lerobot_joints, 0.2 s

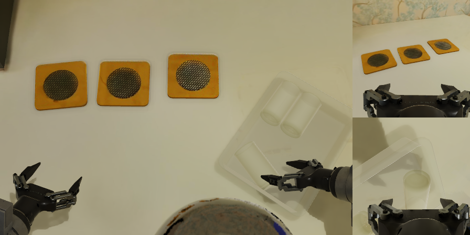R joints 6 8 -78 113 -95 14 14, 363 -189 69, 34 64 -69, -53 73 42, 96. L joints 109 -81 -72 -137 -15 35 44, 302 315 157, 79 -24 -57, -27 -96 3, 103. Camera 21 34 1128, 40 3 -91, 6 -100 0
{"right_j1.pos": 6.1, "right_j2.pos": 8.0, "right_j3.pos": -77.8, "right_j4.pos": 112.7, "right_j5.pos": -95.0, "right_j6.pos": 14.3, "right_j7.pos": 13.9, "right_grip.pos": 93, "left_j1.pos": 109.0, "left_j2.pos": -80.7, "left_j3.pos": -72.4, "left_j4.pos": -136.6, "left_j5.pos": -14.8, "left_j6.pos": 34.9, "left_j7.pos": 44.0, "left_grip.pos": 100}

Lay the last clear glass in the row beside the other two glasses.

{"right_j1.pos": 4.2, "right_j2.pos": 15.0, "right_j3.pos": -78.6, "right_j4.pos": 109.5, "right_j5.pos": -93.4, "right_j6.pos": 11.8, "right_j7.pos": 10.3, "right_grip.pos": 95, "left_j1.pos": 109.0, "left_j2.pos": -80.7, "left_j3.pos": -72.4, "left_j4.pos": -136.6, "left_j5.pos": -14.8, "left_j6.pos": 34.9, "left_j7.pos": 44.0, "left_grip.pos": 100}
